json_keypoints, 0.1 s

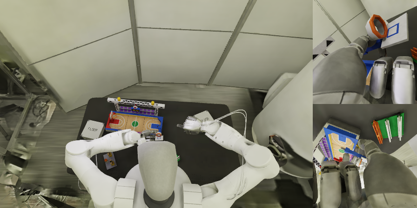R 443 -143 221, 28 31 -91, -48 -78 -41, 34, tips -51 -69 198, -47 -110 198, -28 -73 99, -8 -77 94, 10 -84 84. L 425 8 150, 22 -97 13, -14 -16 -98, 12, tips -46 82 191, -45 102 189, -28 77 99, -7 79 94, 11 85 83. Camera -85 15 1320, 54 2 -84, 7 -100 2
{"right": {"points": [408.9, -180.0, 330.0, 455.5, -122.2, 232.0, 429.7, -163.8, 209.9], "thumb": [-50.9, -68.9, 198.0], "index": [-47.1, -109.9, 198.0], "middle": [-28.3, -73.2, 99.3], "ring": [-8.2, -77.0, 94.2], "little": [10.2, -84.5, 84.1]}, "left": {"points": [398.8, 124.2, 134.8, 422.9, 5.6, 134.6, 427.4, 10.8, 166.0], "thumb": [-45.6, 82.0, 190.6], "index": [-44.7, 102.0, 188.7], "middle": [-28.2, 76.6, 99.1], "ring": [-7.4, 79.0, 94.1], "little": [11.2, 85.4, 83.4]}}

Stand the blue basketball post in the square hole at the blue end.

{"right": {"points": [416.4, -240.5, 333.8, 469.1, -184.0, 237.9, 437.2, -222.5, 213.7], "thumb": [-50.8, -69.1, 198.0], "ring": [-8.3, -77.1, 94.1]}, "left": {"points": [389.9, 116.1, 123.2, 439.1, 7.4, 139.4, 444.8, 14.5, 157.2], "middle": [-28.2, 76.7, 99.1], "ring": [-7.5, 79.2, 93.9]}}
